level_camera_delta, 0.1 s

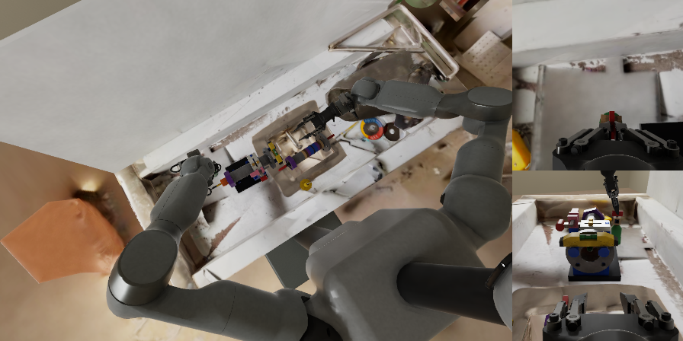R 183 929 333, -77 47 -43, -49 0 87, 46. L -205 951 185, -11 97 24, 90 0 43, 7. Camera 1069, 0 98 18, 100 0 0

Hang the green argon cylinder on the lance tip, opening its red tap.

R500500500500500500499 L499495498500500500493
